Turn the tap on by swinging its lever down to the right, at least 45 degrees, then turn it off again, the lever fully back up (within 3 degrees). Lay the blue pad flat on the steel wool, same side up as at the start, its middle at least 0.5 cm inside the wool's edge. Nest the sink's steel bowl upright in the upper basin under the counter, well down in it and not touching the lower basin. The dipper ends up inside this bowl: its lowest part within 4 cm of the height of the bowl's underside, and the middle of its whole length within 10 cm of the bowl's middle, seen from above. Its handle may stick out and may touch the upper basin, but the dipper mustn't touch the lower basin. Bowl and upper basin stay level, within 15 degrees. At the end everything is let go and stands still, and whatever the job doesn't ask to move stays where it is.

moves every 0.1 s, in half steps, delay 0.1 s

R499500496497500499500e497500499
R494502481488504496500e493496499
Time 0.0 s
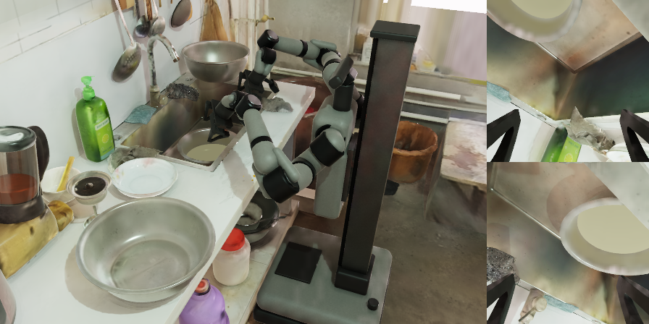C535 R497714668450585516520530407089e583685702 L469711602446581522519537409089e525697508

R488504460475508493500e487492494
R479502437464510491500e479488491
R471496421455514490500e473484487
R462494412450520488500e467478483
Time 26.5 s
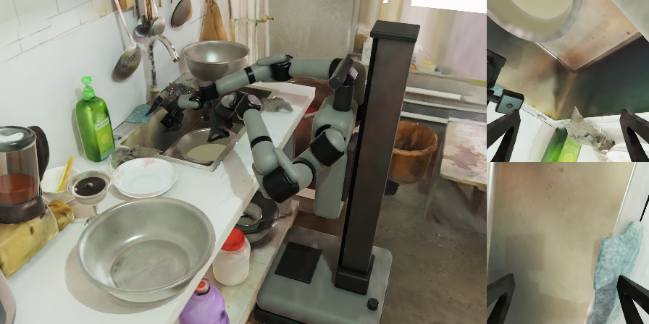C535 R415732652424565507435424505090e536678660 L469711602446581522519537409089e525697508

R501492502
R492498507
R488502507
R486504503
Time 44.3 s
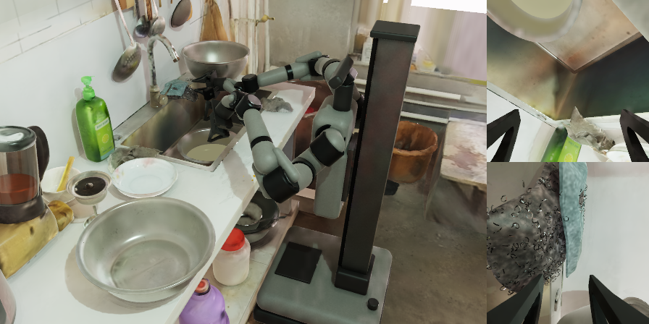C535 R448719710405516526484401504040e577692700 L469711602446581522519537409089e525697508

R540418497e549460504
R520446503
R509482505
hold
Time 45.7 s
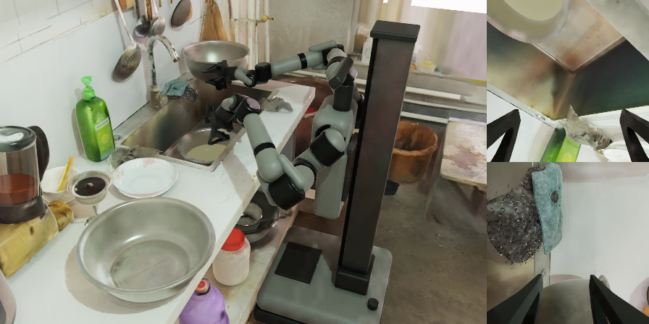C535 R460707706406522525478402504040e589681700 L469710596447581526515539409089e530702505

R551486482505496485500 L516496444507508501491
R563482481506494483500 L516492427509504501495
R565472489507494486500 L519494428510502503496
R568478497507496486500 L522494426510500504495
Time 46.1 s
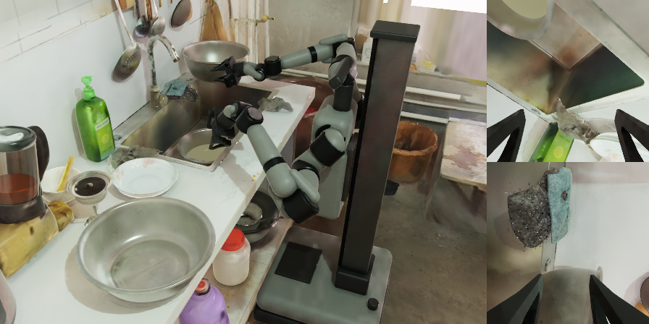C535 R471703702408532523467406499040e600673697 L473709584448579533510544411079e541711500

R571486500507496486500 L523496424510500504500
R548488500505496491500 L516498448508500503500e538552498
R550488506506496493500 L518498448507496506495e536556505
R559492507507494491500 L527492444506496510495
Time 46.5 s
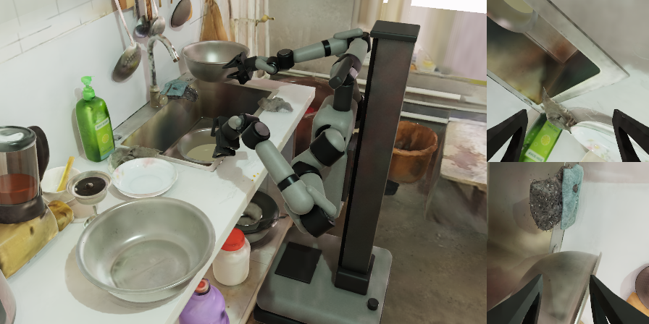C535 R481702702410538522460408496040e611667692 L476709573446576536510548413074e551720498

R572490512509496490500 L530486430510494513500
R549486515509498494500 L518498448507494506500
R550492512509496494505 L522504448507492506495
R557496514508494493505 L529504443506492509495
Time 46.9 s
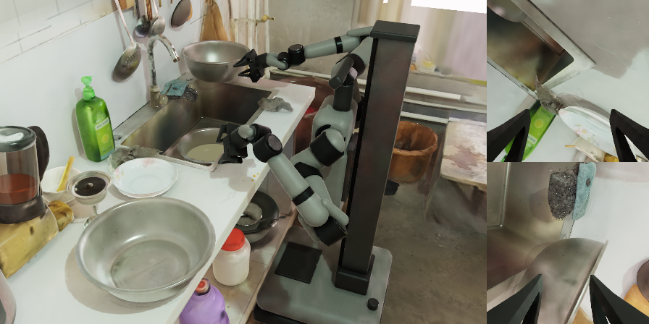C535 R493701704412542521455411491041e621663686 L481707562440570538508553415070e561730501

R572494523510496492500 L534504428508488510500
R549492519509498496500 L523506450507492506500e536544526
R548498517509496494500e539508469 L523508450507490508495e537546533
R553502515509494494500e543512468 L530508445509488512495
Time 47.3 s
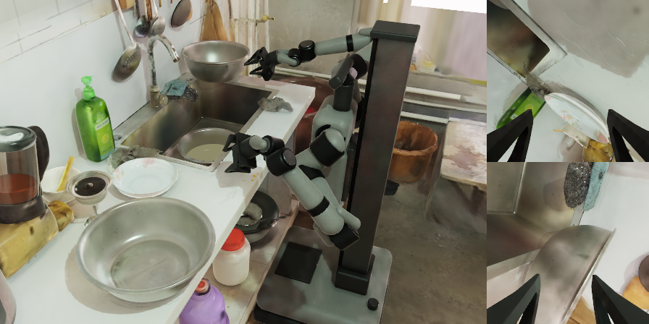C535 R505702706414547519450415486044e631661678 L486709550433565537510557419064e572739506

R561488529511496496500 L536510434509486512500
R540478519511496500500 L525508455507490508500
R548498528507498497500 L525512455507488508495
R557506529508496493500 L530518447506486510495
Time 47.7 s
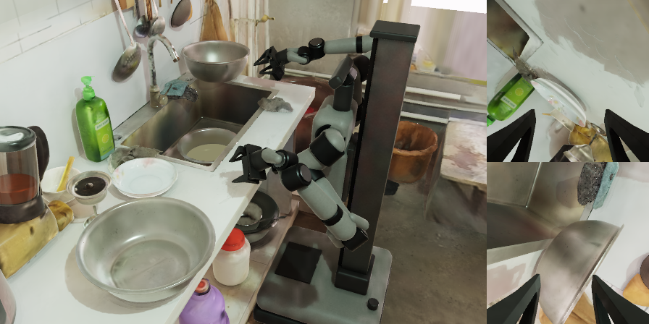C535 R514701710415548519448417481044e637662672 L491710541427559534512561422060e580745512

R569508539508498493500 L536524434508480510500
R548502528507500495500 L524516452505484507500
R546508524507498495500 L523522456504486505495e519528542
R553512526508494493500 L526532451504484505495e520532550
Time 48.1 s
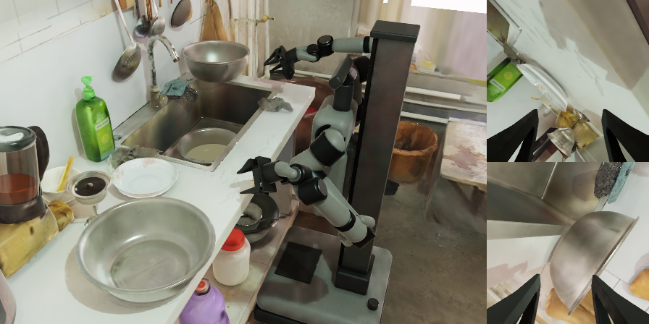C535 R524703715417552519445420477045e641662667 L497714531421553529516565426055e587751521

R568514540507498491500 L531542438507478506500
R546508529504500494500 L520528458505484502500
R544512523504498494500 L514534466504488500500
R552518527504496490500 L514550464503486497500
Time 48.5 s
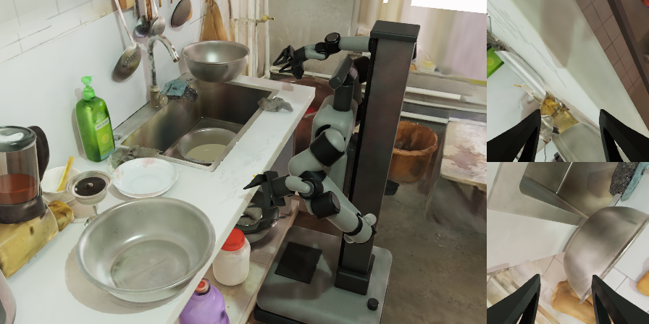C535 R534705720419555519441424473045e644662664 L502721522417551521523567429051e590756530

R566524540506498487500e512508491 L518562454505482496500
R545516527503498492500e509510494 L511540470503488497500
R539516521503498492500 L506546478501490493500
R542520520504496488500 L504560479501490491500
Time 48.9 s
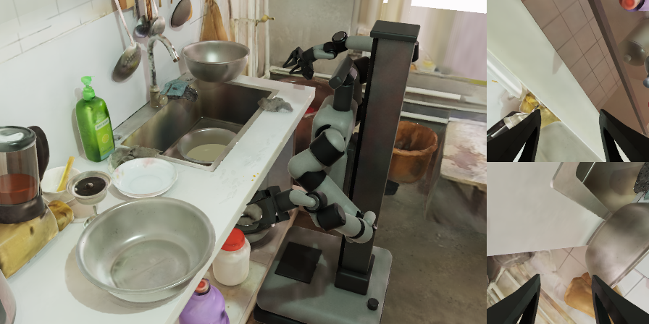C535 R545710725423561519436429471045e645663662 L504731515417554514532567433051e592760537

R556528532503498486500 L505574474499486487500
R543520526503498490500 L503548481499490492500e512504519
R541522522502498488500 L501550487500492489500e514500514
R546530524500498485500 L501564493501494487500
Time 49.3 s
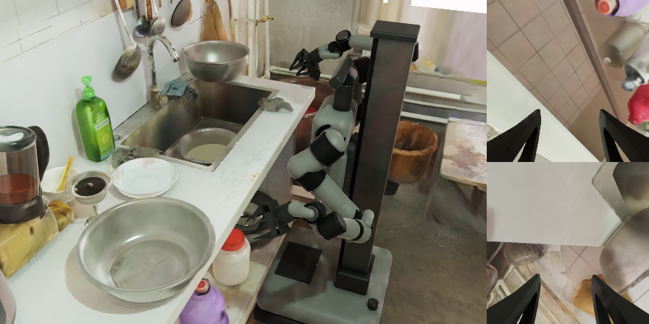C535 R553714730428566519431434469045e645663663 L504741511419559508541565436051e592762541

R556536533501500482500 L501578491501492482500
R537524522502498488500 L501552493499494487500
R533528517501496487505 L497550499499496487500
R538540519500496483505 L496564500500496485500
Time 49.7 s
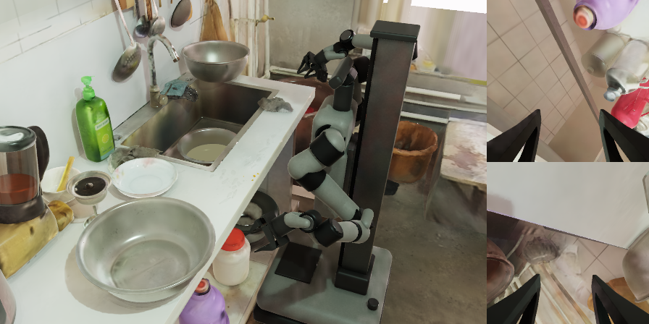C535 R563720735435573520425441469045e644662663 L504754509426566505550561438051e593763544

R549548526500498478500 L496578500501496480500e503506514
R533534517500496485500 L497550499499498487500e509500505
R529540512499496486500 L498550505500500489500
R534550514499496481500 L499564507502498484500
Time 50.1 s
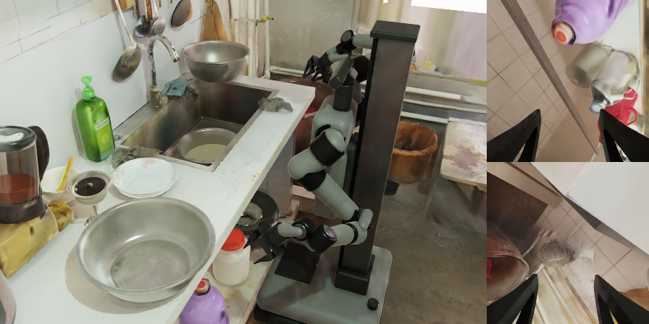C535 R570727739443580520419450468049e642662666 L504766509433574504557554439051e592764547

R545560516497496477500 L497576510503496481500
R530542510498496484500 L499548503499498487500
R525544507498496484500 L499550507501500487500e506500500
R526556507499494481500 L497564510502500484500e507500497
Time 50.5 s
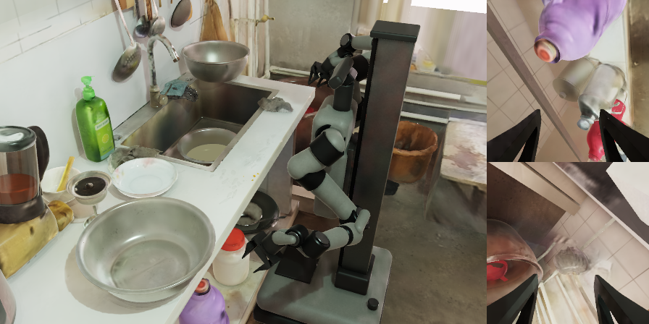C535 R577735742453586519414460467049e639661669 L503778511441581504563549440051e591766549

R535568507497494477500 L500576515503500481500
R522548506499496486500 L499548509502500488500
R515546505501496487500 L502548510504502488500
R520558501502492484500 L503562514505502485500
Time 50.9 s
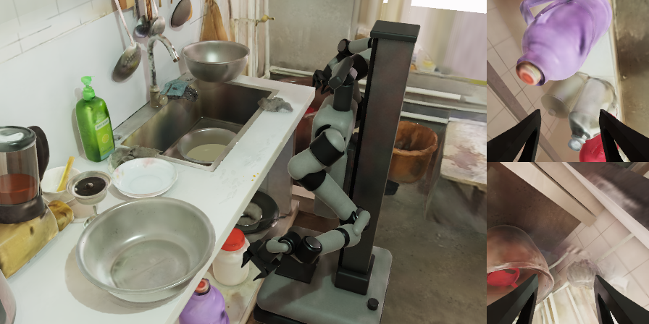C535 R583746743463591517411471465049e635662673 L503791513450587506568543441051e591766550

R525574497500492478500 L503576518505502481500
R514550499499494486500 L501548513502502488500e502500495
R507548495499492487500 L501548514503504490500e508498493
R510560492501490487500 L508558520506504487500
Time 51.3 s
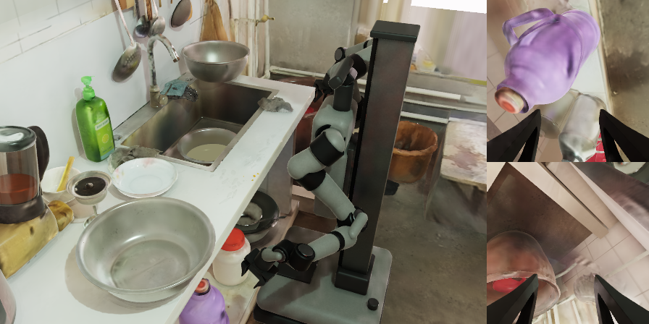C535 R586757743472595516410480461049e632663677 L504803516459591509571537440051e589767550

R512576482500488485500 L510572526509506484500
R503552486500490489500 L508548514504504490500
R495546483501488491500 L505546517505504491500
R492556480503486492500 L503554529507508491500e496502495
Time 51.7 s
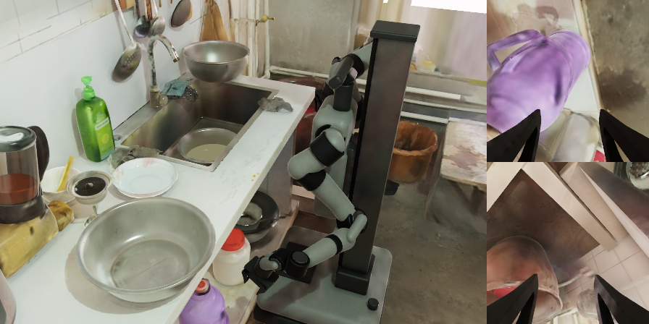C535 R588768741479596517411488457049e628665680 L506814520468594513572533439051e589768550

R490572465501484491500 L508568536510510487500e496502491
R494550474499488492500 L508544520505506491500
R488544475500486494505 L512544519505506491500
R484552472502484495505 L512552534510510492500
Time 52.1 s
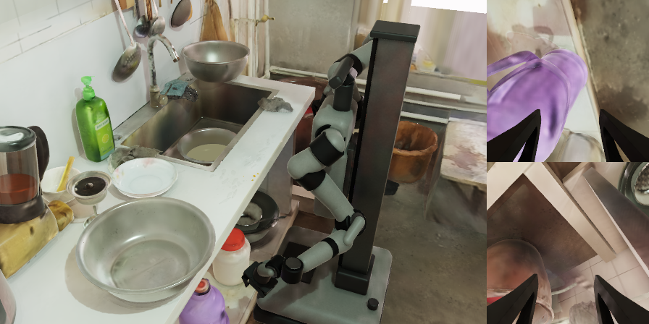C535 R587778737482597516413492451049e626667683 L507824525475595519572531438051e588768549

R482566455502482495500 L515562542513512490500e498500484
R487548467500486496500 L507540527509508494500e508494477
R484542470501486497500 L512540525507508495500
R478548468504484499500 L521550530509510494500
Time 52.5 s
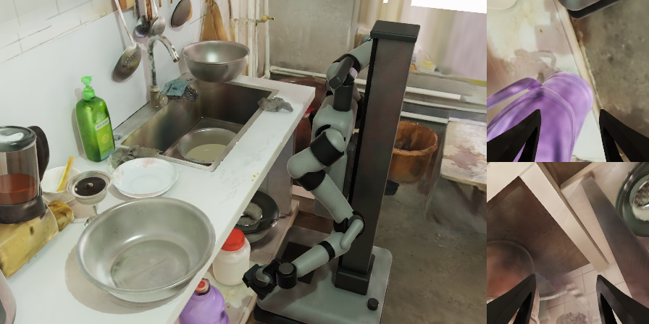C535 R584788731482597517418495443053e622670687 L510835532482595527569532435051e587769547

R478560451501482497500 L521558548512514493500e500496478
R483544462499486498500 L508534536509510496500e505494470
R480538467500486500500 L514532529507512497500
R476544462502484499500 L524542533509514496500
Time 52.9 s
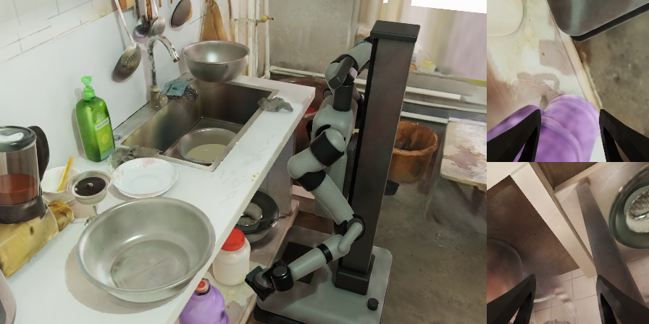C535 R581796725482597517423496436053e618673689 L512843540487593535564535432051e587768545

R474556446502482499500 L529552555514518497500
R479540459500486500500 L518532534508512499500e501492470
R480538461500488500500 L515526533509512501500e502488462
R474544457503486501500 L520530546512518502500
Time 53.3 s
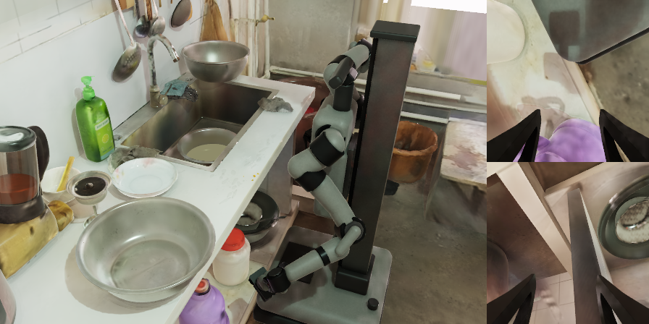C535 R577804718480596518428498430053e613678693 L516851549492589544557540429051e586767540

R469554439503482501500 L527536562514522503500
R480538454500486500500 L517522532507512501500
R480534461500488500500 L514514529506512504500
R474540457503488503500 L513514544510518509500
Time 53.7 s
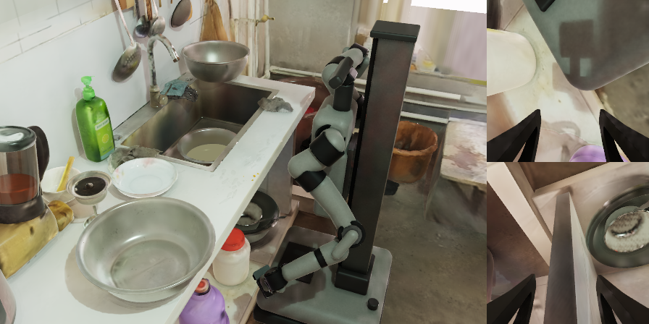C535 R573812710478596518434498425053e609682696 L520855558495586551549547426051e585766536

R467552440501484504500 L522518565514522509500
R483536451498488501500 L514512529506512504500
R480532456501490502500 L507504529505512507500
R474536457503490503500 L506500547510516513500
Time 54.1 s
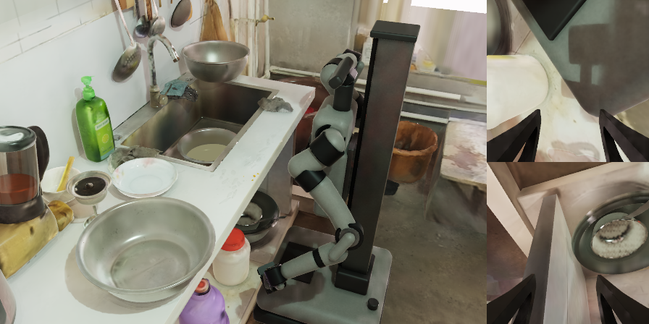C535 R568819703475595518439499421053e604689698 L524858568498582557539554425051e583765532

R468550435501486504500 L512500568516520513500
R480534454501490502500 L507500538507512508500
R482532455501490502505 L501496534506510510500
R478536455503490503505 L508492553510514513500e485492478
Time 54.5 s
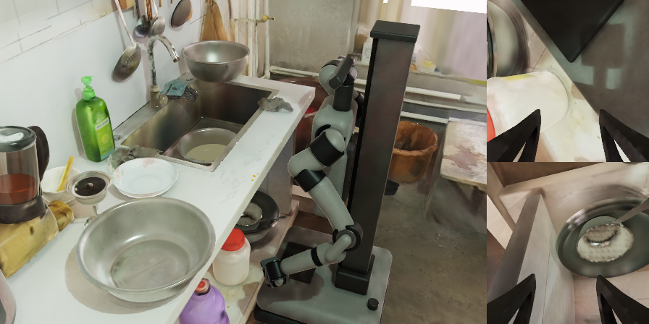C535 R563826694472594519443500418054e599698699 L526859578498577563526561426051e581765530

R468546435501488504500 L518486577517518515500e479490474
R477530453499492503500 L506490541509512512500
R479528463501494504500 L499488535506508510500
R474532463505494507500 L504482552510508513500
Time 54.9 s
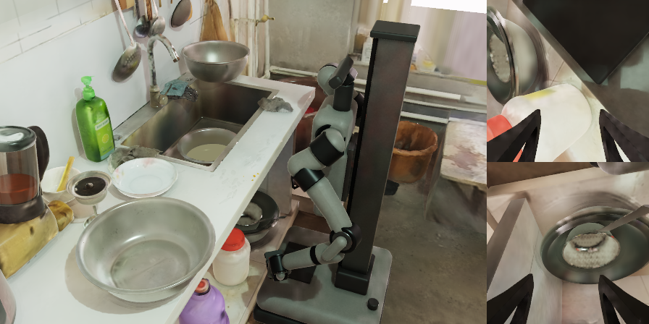C535 R560832685470594518446499416057e595705699 L530857588499572569516568429051e580764527

R466540442503492507500 L513472576514508514500e485494484
R474528452500494504500 L509482550508506510500e478490477
R474524463502496506500 L507482538505504507500
R472528462505496507500 L498478544504498511500
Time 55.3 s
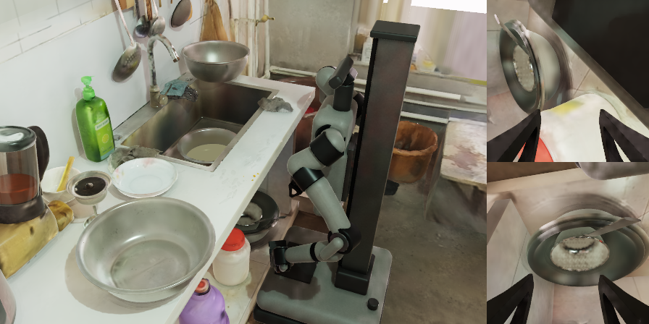C535 R556838677467592520448499415057e591713698 L532853600498566575508575434051e578763526

R468534448503494507500 L512468566510498509500
R470532441500496506500 L522468565510494503500e504494494
R474528457e471544481 L517474549505492502500e497490486
R475522465502498506500e474536483 L512476536503494503500
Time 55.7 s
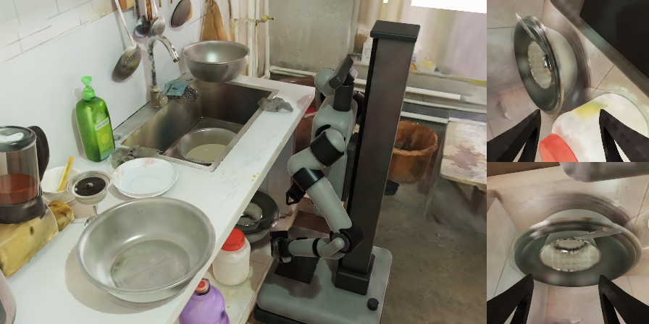C535 R552844669463590522449500414057e588722696 L534847612492562578506579439051e580763527

R483516473 L503484523501494504500
R487512477 L508488520502492499500
R489512478501498504500 L513490521501494497500e494494490
R486510482 L508488520504494499500e483492485
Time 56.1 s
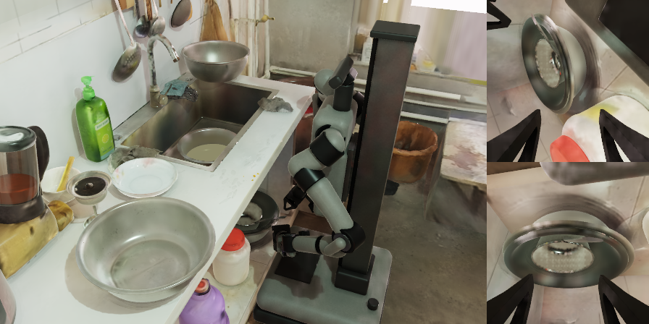C535 R549847665462589523448500414057e585727693 L536843618487560579509580440051e581762526

R488508481 L503490512502496499500
R486506486 L494492507
R485506489501500504500 L498490512500494500500
R485506489 L501490514502494499500e485494489
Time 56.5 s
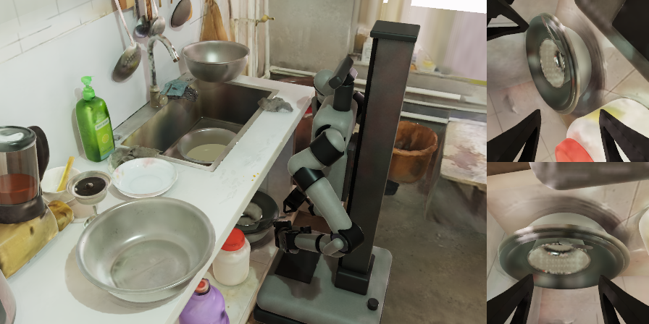C535 R548848663462589524448500415057e584729692 L536842620485560579509580441051e579761524

R488506486 L509494512e477492486
R487502490 L503498503
R488500496 L490504491
R489498500 L497502497
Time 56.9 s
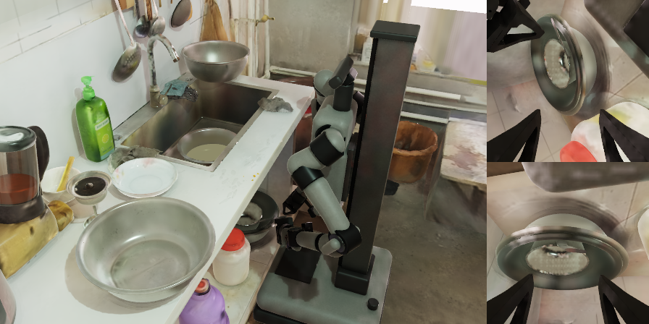C535 R548849661462589524447500415057e584731691 L538840622485558580511581443051e578760523

R488498498 L497502497
R488498498 L497502497
R488498498 L497502497
R491500499 L497502497
R496500500
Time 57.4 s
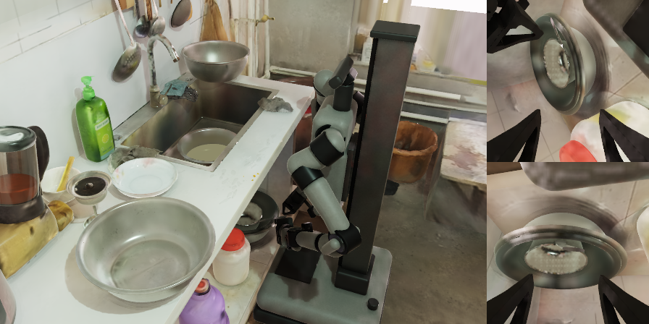C535 R547849661461589524448500415057e583731691 L537840622485559580512581443051e578760523

hold
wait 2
R484524509
R471546518
R468562517
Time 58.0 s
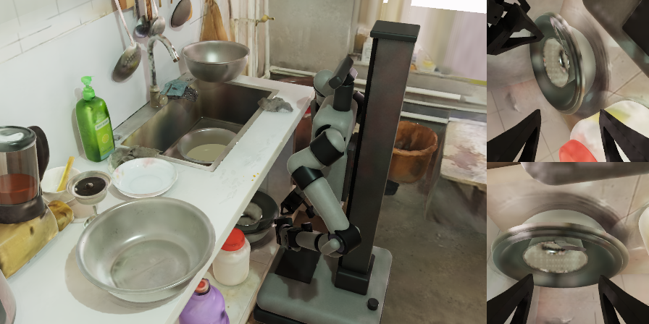C535 R543853664459588525448501415057e582734689 L537840622485559579512581442051e577760523

R479566506
R487564501497500499493
R486556501497500499493
R493540499497500497488
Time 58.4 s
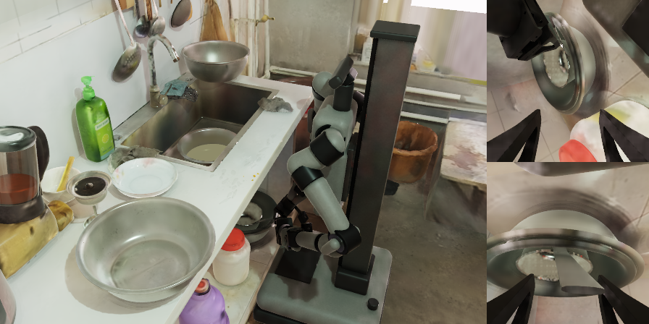C535 R538863667459587526448501414052e580741684 L537840622485559579512581442051e577760523

R496526495497502497493
R488514481498508501490
R481508469501514504494
R473502459502518506500
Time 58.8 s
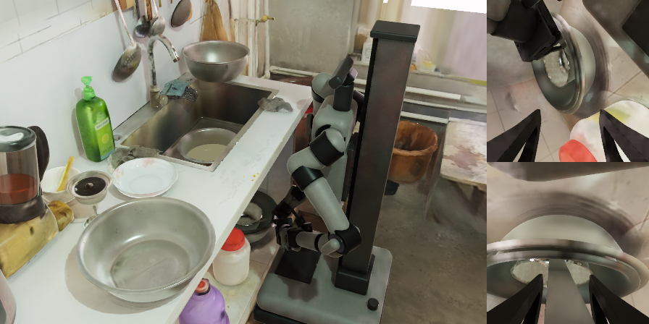C535 R535868666459587527446500416038e578745681 L537840622485559579512581442051e577760523

R469502461501518504500
R468502468501518504500
R467502472504518505500
R469502471504518505500
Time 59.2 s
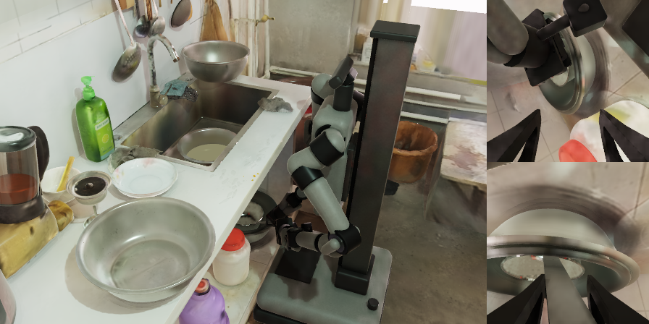C535 R528867660459585534436500423036e576750675 L537840622485559579512581442051e577760523

R468502470501518504500
R462500470501518504500
R460500475504518505500
R477502481503510503500
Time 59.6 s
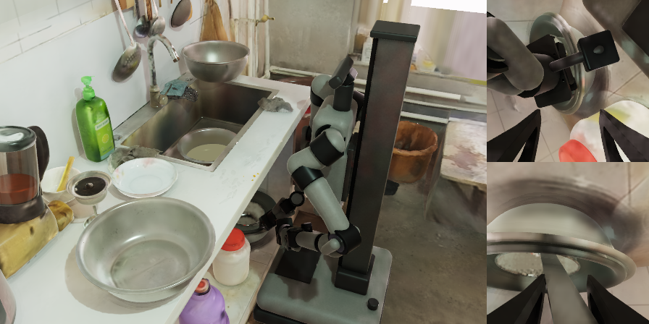C535 R521867656461582542427500432036e573753669 L537840622485559579512581442051e577760523

R494500485500502500512
R504498494499500498512
R508484499500500500511
R512472497498500501505
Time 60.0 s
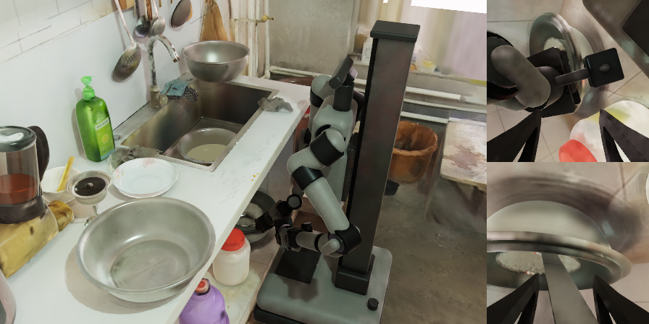C535 R519866653462582544425500434049e572754668 L537840622485559579512581442051e577760523

R518462501
R521458509e497468536
R517474510e494476524
R507492508
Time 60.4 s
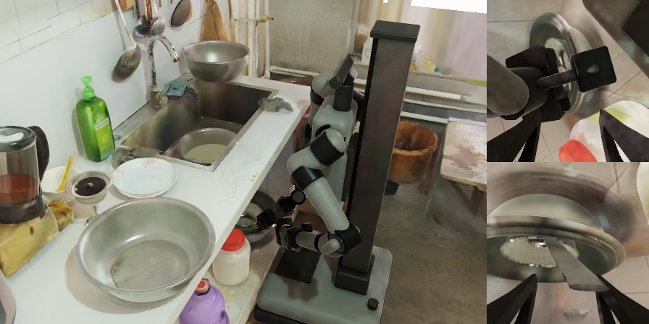C535 R521860652461581543425499433051e572751672 L537840622485559579512581442051e577760523

R505500507
R509502505
R509502505
R509502505
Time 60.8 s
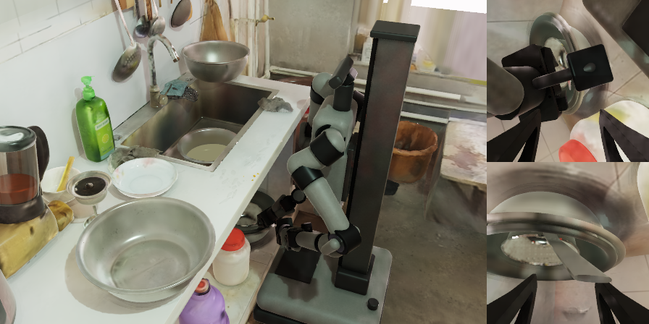C535 R521859653461581543425499433051e572750673 L537840622485559579512581442051e577760523

R506500504
hold
hold
hold
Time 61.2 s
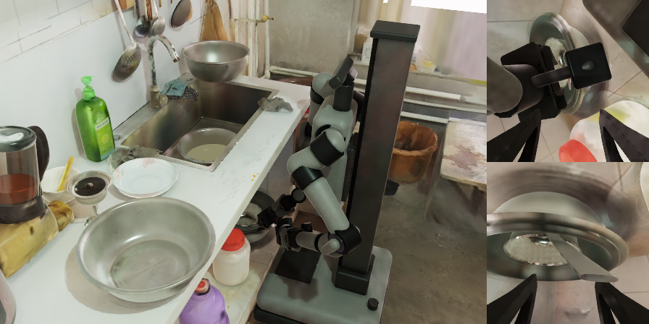C535 R521859653461582543425499434051e573749673 L537840622485559579512581442051e577760523

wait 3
R516496513497500510494
R533490530495502519494
R555488545493500520500
R565486545493496516500 Le478496489
R557482546493496516500 Le473494487
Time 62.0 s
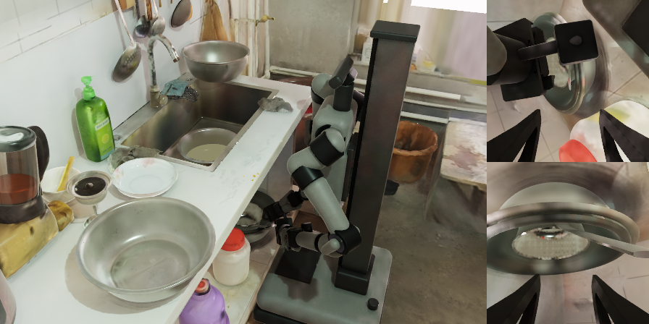C535 R529856661451578540425486435045e579747679 L536840621484559579512581442051e577760523

R552480548494496513500
R554480549497494508500
R553476552498494505500 L503498503
R539484538 L503498503e477494490
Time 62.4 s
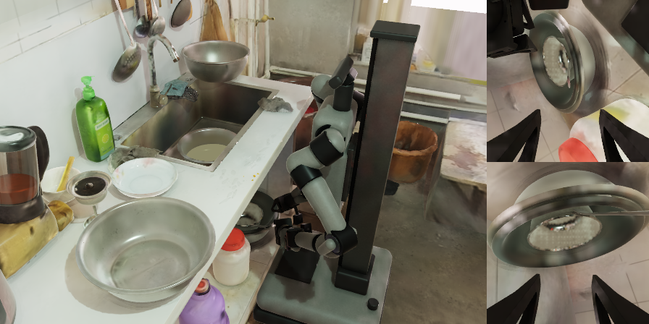C535 R537852669445575536428479434045e586743684 L536840621484559579511581442051e574760522

R535480540498494501500 Le475494491
R533472540498490501500 L499502496
R543468554499488498500 L494502496
R538482545501492497500
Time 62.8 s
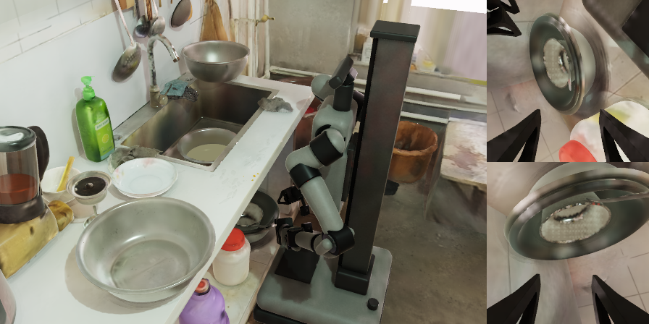C535 R544847677442575532431477431045e591736690 L537840622485559579511581442051e572759521

R531478539500492496500 L488510509497498497500
R532472537500490494500 L482518520495498493500e473512519
R539464553501490493500 L477522529494498491500e473518528
R530474548502494495500 L483510526
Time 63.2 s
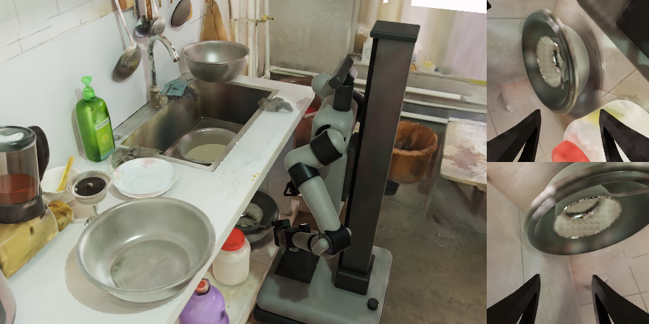C535 R551842686443577530435480427045e594727694 L535844622486562577514578440051e569761523

R526472539500492494500 L480512525498498494500
R528468536499488492500 L483520528494500491500
R534460553503488490500 L477522533494500491500
R527470545504492494500 L481510527
